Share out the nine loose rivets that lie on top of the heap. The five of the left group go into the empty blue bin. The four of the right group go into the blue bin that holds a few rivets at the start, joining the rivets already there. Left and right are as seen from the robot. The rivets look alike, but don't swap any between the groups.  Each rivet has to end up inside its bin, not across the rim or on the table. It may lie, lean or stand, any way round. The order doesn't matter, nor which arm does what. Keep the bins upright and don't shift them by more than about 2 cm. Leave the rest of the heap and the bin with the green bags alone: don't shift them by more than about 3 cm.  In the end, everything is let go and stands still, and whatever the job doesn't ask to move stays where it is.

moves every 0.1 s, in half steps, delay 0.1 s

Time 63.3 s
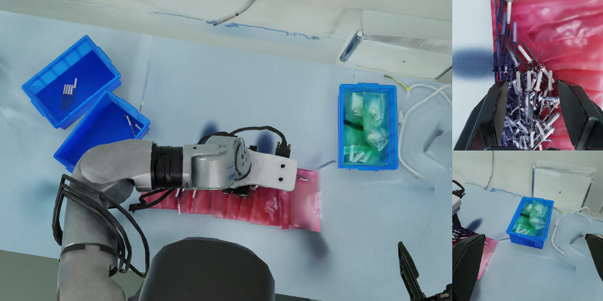C580 R570694257476531592597504524082e549693185 L512739280525597492481497402042e462683275

L500500498498500500494
L500500498498500500494
L499502496498500500494
L499500496498500500494
L500500498500500500494
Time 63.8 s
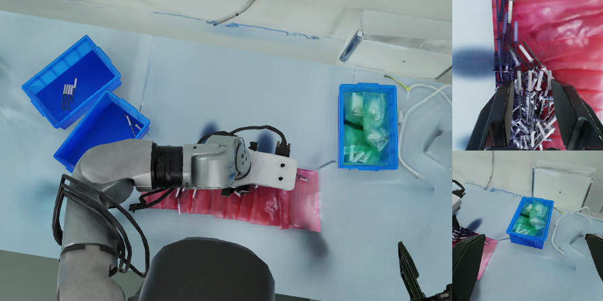C580 R570694257476531592597504524082e549693185 L512739280525597492482496402030e462683275

L500500498500500500494
L500500498500500500494
L499500496498502500494
L501500496498502500494
L501500496500502500494
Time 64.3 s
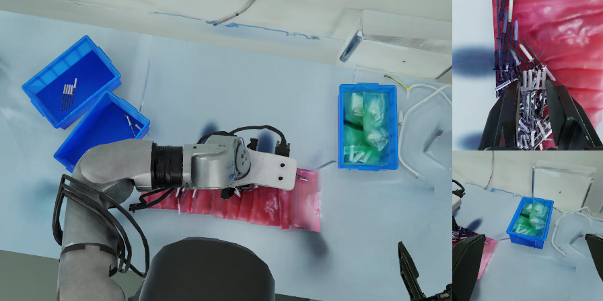C580 R570694257476531592597504524082e549693185 L511739280524597492482497402021e462683275

L500500498500500500494
L500500498500500500494
L502500498500500500495
L502500500500500500495
L500500500500500500495
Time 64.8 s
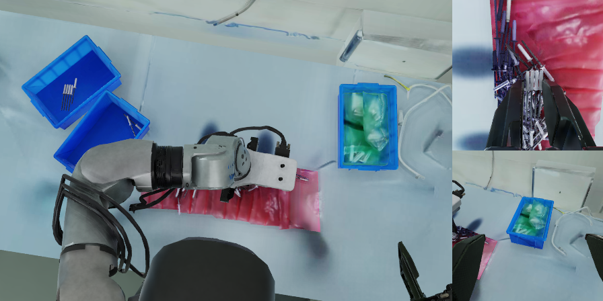C580 R570694257476531592597504524082e549693185 L511739280524597492482496402015e462683275

L502500500500500498507
L502500500
hold
hold
L500486500
L500472498
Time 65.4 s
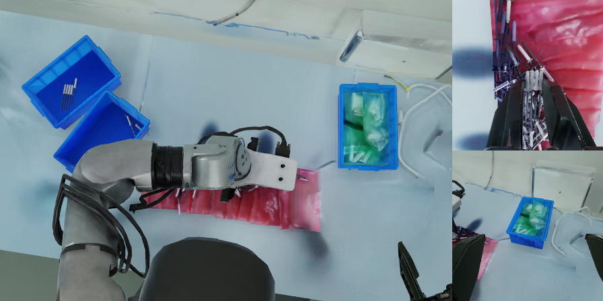C580 R570694257476531592597504524082e549693185 L511739280524597492482496402014e462683275

L494444499
L488424502
L461424508
L438434507498498500500
L406458510498494500500
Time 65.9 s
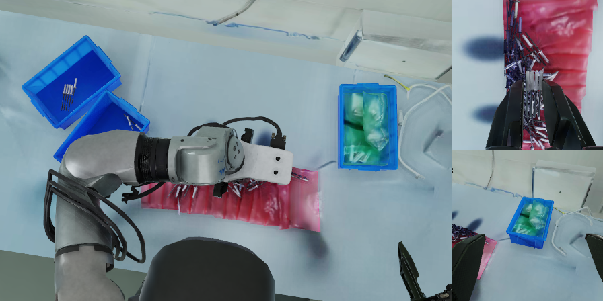C580 R570694257476531592597504524082e549693185 L507727282525597493483497402015e457676277

L388474511500494500500
L371488518502490500500
L372496511500494498500
L363500519500492500500
L366500520502492500500
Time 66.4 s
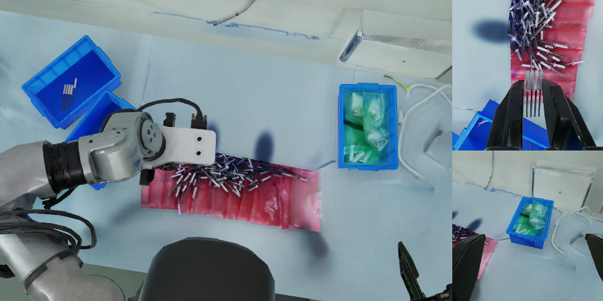C580 R570694257476531592597504524082e549693185 L478722286524597496494497400015e433667268

L376504521
L380508524502498498500
L404524521
L423538516
L455560509
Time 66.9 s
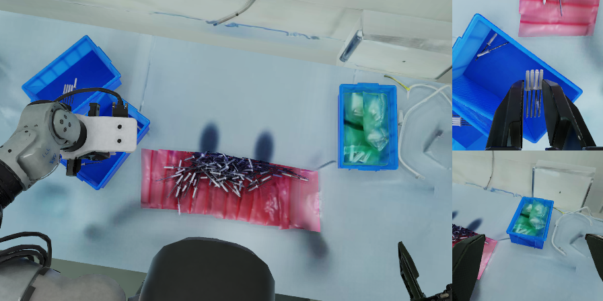C580 R570694257476531592597504524082e549693185 L454724290525597497499497400015e422660254

L473574506
L486570504
L488556504
L488530504
L490514502
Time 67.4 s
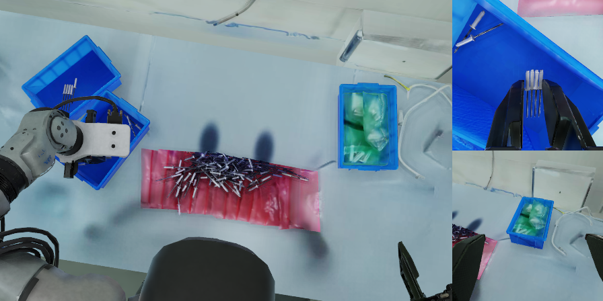C580 R570694257476531592597504524082e549693185 L449738291527596497497497400015e423667256

L490504500
L491504497
L491504497
L491504497
L491504497
L491504497
L491504497
L493504497
L494502499
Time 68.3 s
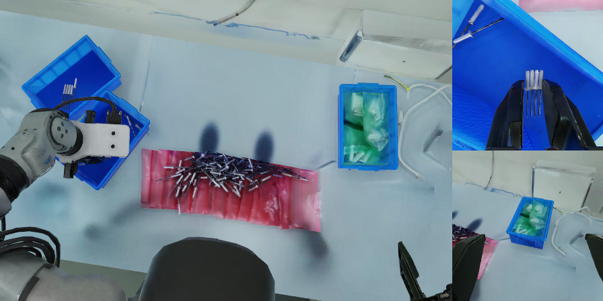C580 R570694257476531592597504524082e549693185 L449739291526597497497498400015e423667256

hold
hold
hold
hold
L498486500500500502514
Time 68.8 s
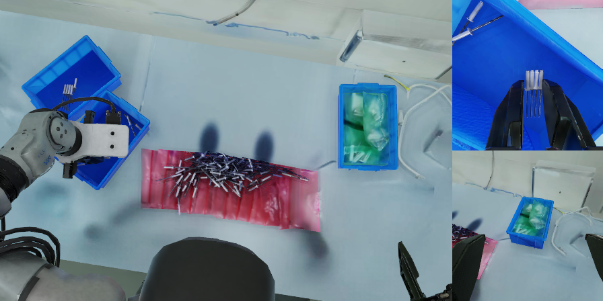C580 R570694257476531592597504524082e549693185 L448739291526597497497498400015e423667256

L498472500500500502510
L498440500500500502505
L506414501
L508408501
L510414498
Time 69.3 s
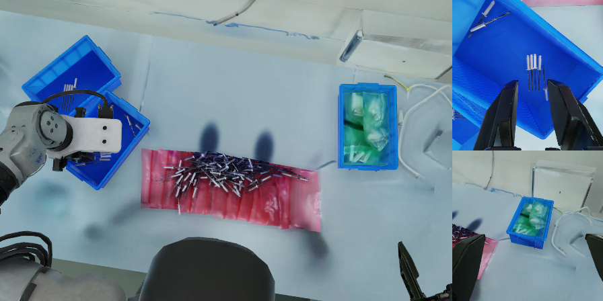C580 R570694257476531592597504524082e549693185 L446728292523597498498499400025e422662254

L508448497
L508476499
L508492499
L506494501
L506494501
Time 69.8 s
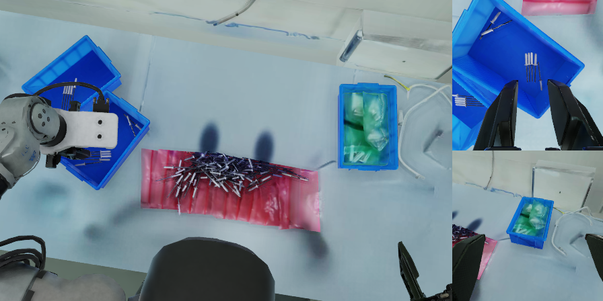C580 R570694257476531592597504524082e549693185 L447720291523597497498498400025e421658251

L505494503
L505494503
L505494503
L507494503
L507494503
L505496503
L504496501
L504496501
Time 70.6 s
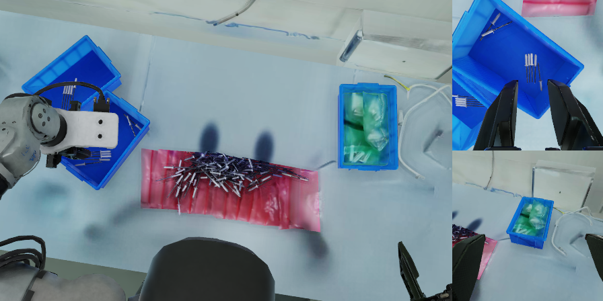C580 R570694257476531592597504524082e549693185 L447720291524597497498498400025e421658251

L504496501
L502496502
L502496502
L502498502
hold
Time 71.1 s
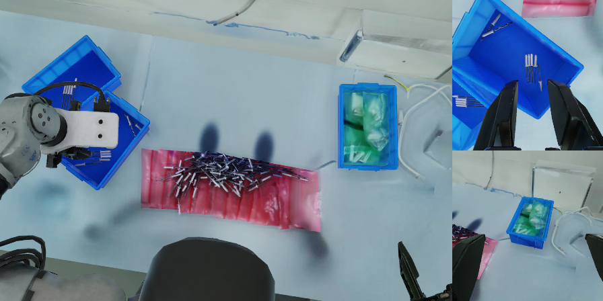C580 R570694257476531592597504524082e549693185 L447720291524597497498498400025e421658251

hold
hold
hold
hold
hold
